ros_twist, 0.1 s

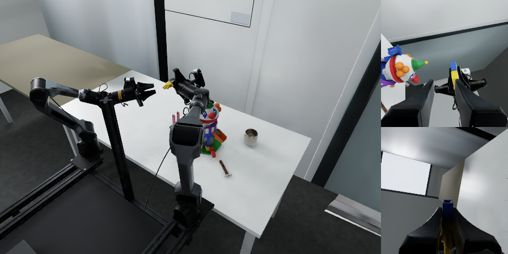R 308 12 384, 35 92 -17, 15 -24 -96, 13. L 255 98 344, 74 -66 15, -23 -4 97, 30. Camera -458 -636 948, 63 45 -63, 59 -81 1

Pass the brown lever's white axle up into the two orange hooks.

right_twist: {linear: {x: 0.000, y: 0.000, z: 0.000}, angular: {x: 0.00, y: 0.00, z: 0.00}}
right_gripper: {position: 0.000}
left_twist: {linear: {x: -0.024, y: -0.053, z: 0.036}, angular: {x: -0.48, y: 0.11, z: -0.32}}
left_gripper: {position: 0.030}
